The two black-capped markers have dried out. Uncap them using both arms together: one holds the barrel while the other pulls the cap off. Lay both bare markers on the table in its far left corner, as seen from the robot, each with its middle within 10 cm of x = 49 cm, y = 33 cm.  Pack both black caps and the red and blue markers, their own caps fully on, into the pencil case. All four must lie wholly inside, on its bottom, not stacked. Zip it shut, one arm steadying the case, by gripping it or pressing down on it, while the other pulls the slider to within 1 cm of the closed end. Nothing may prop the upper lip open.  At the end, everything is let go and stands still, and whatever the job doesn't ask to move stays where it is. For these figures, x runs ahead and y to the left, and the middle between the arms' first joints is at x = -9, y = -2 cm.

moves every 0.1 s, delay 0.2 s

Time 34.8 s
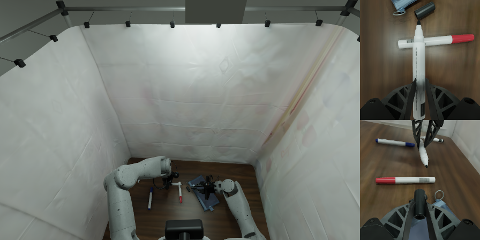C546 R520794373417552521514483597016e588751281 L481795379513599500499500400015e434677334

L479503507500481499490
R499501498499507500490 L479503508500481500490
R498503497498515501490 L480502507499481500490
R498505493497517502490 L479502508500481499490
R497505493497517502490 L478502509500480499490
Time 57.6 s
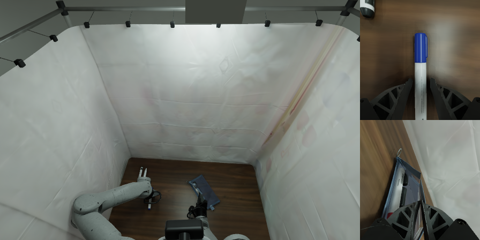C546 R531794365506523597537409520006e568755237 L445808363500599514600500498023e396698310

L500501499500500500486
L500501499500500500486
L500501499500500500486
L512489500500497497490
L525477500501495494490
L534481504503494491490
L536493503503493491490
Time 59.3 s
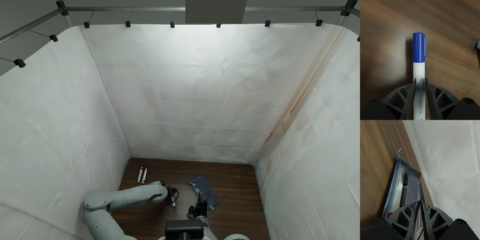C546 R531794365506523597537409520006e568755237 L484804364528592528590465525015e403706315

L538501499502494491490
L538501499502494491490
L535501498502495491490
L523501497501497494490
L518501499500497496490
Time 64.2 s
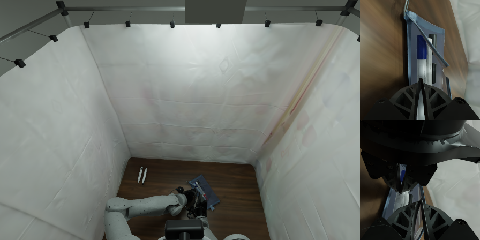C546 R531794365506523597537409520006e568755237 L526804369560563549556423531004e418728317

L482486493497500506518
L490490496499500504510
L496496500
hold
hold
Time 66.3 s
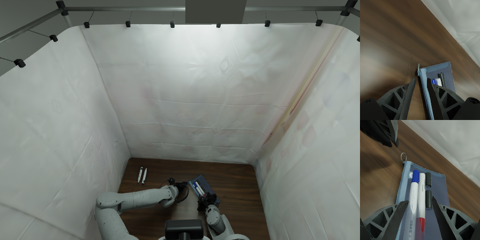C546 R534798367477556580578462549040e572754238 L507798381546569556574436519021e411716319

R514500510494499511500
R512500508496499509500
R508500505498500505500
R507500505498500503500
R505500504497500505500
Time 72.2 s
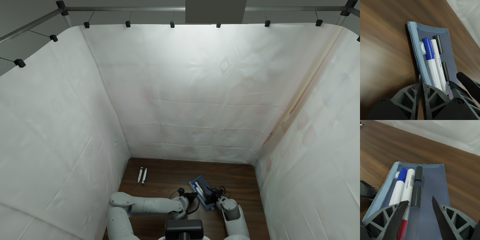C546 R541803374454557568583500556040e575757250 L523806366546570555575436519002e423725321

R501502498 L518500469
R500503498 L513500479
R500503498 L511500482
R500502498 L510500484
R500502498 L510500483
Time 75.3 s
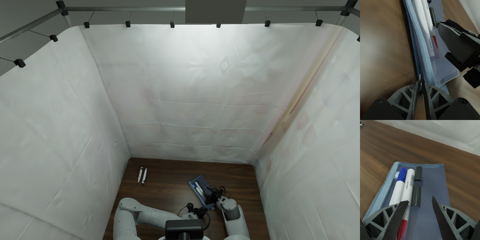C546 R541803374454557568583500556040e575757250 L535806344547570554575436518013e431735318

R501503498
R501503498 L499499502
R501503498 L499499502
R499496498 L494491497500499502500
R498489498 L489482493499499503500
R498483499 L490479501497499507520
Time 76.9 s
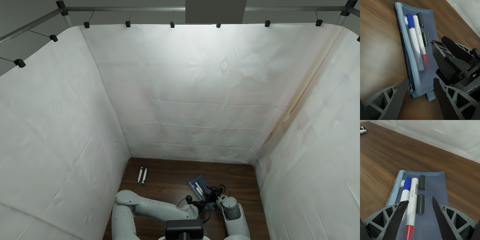C546 R539795373455559567583500556040e576756249 L530789347536578551581447524040e429725324

R500488503
R500488503
R500488503
R500488503
R500490503
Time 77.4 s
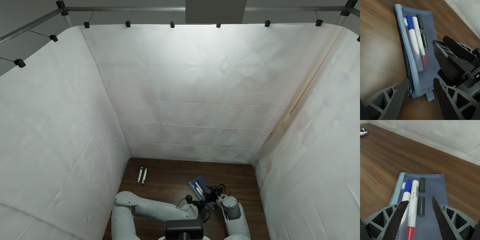C546 R539793373455559567583501556040e576756249 L529788347536578551581447524040e428727323

R500492503
R500493503 Le499504497
R500493503 Le499504497
R501495502
R500497501
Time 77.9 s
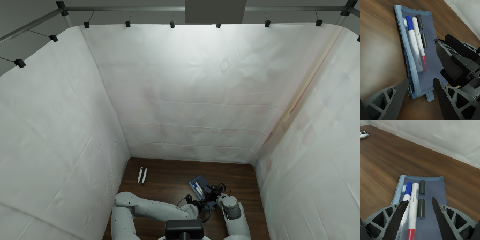C546 R539791373455558567583500556040e576756249 L529788347536578551581447524040e428727323

hold
hold
hold
hold
hold
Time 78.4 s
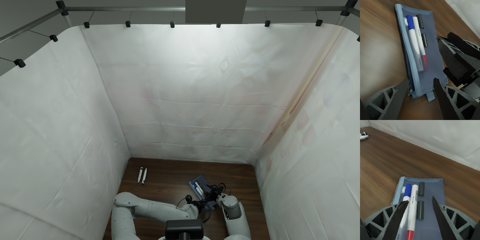C546 R539790373455558568583500556040e577756249 L529788347536578551581447524040e428727322

hold
hold
hold
hold
hold
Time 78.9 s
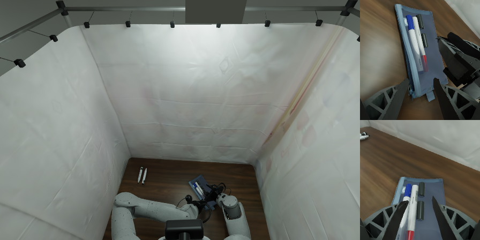C546 R539790373455558568583500556040e577756249 L529788347536578551581447524040e428728322

hold
hold
hold
hold
hold
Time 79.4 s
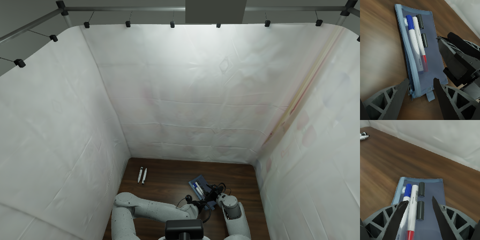C546 R539790373455558568583500556040e577756249 L529788347536578551581447524040e428728322

done
